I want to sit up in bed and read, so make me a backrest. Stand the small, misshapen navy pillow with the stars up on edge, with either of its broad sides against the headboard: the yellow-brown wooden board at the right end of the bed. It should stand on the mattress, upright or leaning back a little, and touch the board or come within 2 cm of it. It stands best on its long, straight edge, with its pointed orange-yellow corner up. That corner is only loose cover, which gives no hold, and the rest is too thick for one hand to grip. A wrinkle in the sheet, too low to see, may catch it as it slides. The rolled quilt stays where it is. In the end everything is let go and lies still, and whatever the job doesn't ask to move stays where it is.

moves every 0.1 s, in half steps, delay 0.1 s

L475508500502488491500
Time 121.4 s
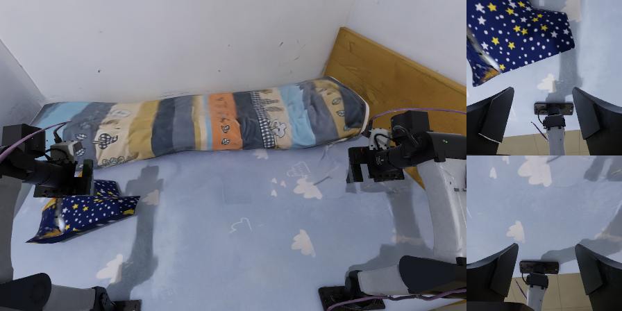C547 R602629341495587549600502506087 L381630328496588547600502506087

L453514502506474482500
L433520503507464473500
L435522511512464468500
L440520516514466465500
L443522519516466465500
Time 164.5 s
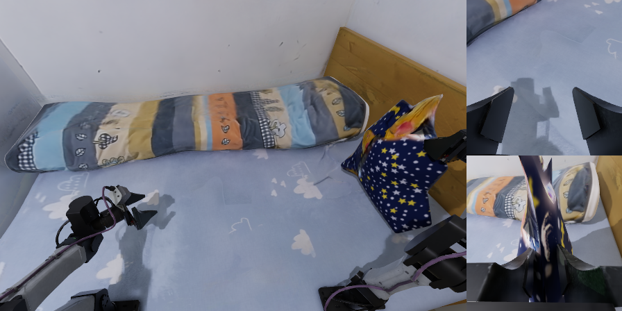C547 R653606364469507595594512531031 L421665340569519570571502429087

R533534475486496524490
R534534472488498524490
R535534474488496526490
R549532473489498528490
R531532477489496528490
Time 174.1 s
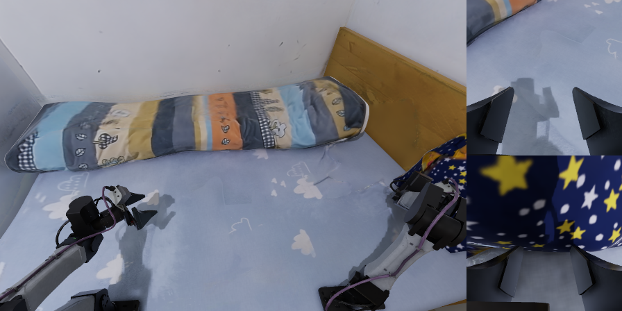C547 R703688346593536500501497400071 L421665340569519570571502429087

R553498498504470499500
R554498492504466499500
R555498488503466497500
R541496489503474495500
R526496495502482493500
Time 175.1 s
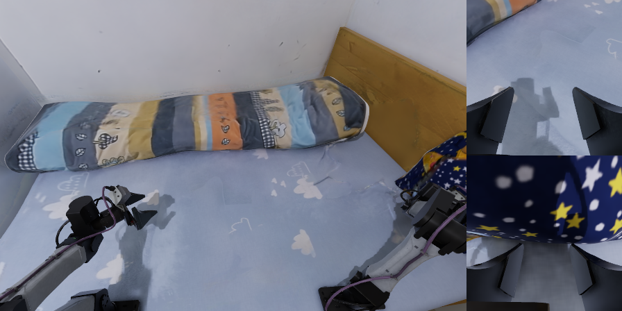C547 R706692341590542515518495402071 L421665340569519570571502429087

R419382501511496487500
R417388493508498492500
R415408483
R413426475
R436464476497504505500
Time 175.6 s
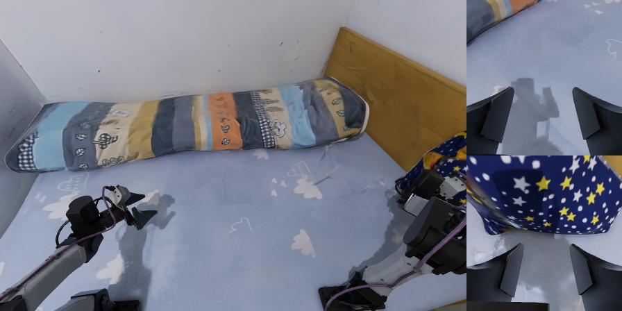C547 R691669344592533521522500402071 L421665340569519570571502429087

R462494475495504505500
R483518474493504506500
R490520478495502505500
R492516484
R492512486
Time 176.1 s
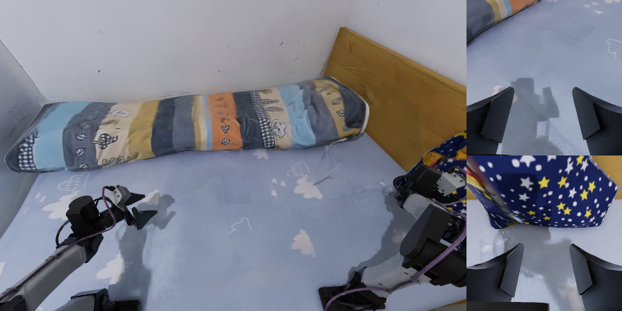C547 R686665343592535519520499402071 L421665340569519570571502429087

R495506489
R498494494
R501488498
R500490500
R501496502
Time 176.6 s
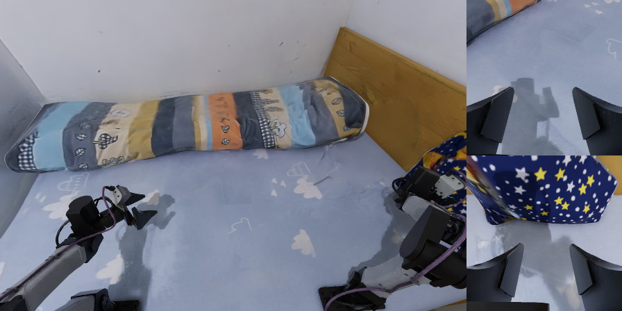C547 R685667341592536518520499402071 L421665340569519570571502429087

hold
hold
hold
hold
hold
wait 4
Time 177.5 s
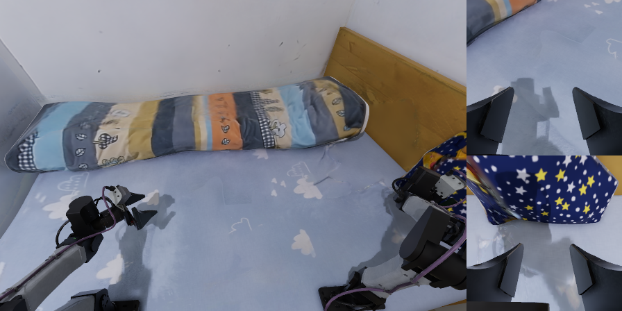C547 R684666341591536519521499402071 L421665340569519570571502429087

hold
hold
hold
hold
hold
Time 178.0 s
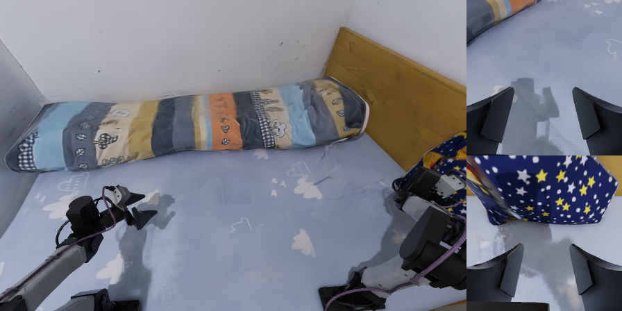C547 R685666342592535519521499402071 L421665340569519570571502429087

hold
hold
hold
hold
hold
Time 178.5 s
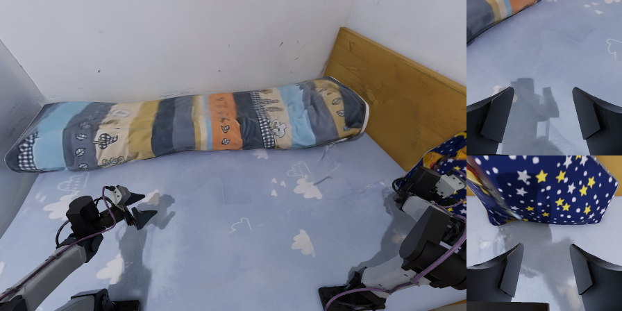C547 R685666342592535519521500402071 L421665340569519570571502429087

hold
hold
hold
hold
hold
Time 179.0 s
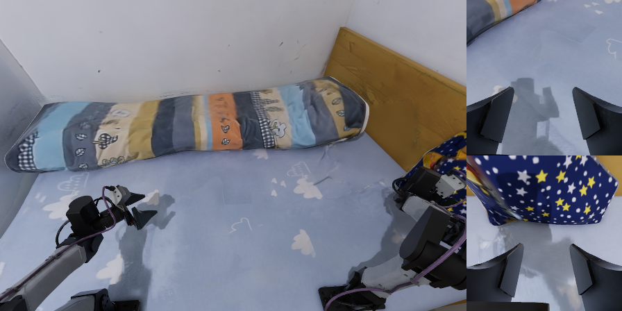C547 R685666342592535519521500402071 L421665340569519570571502429087

done
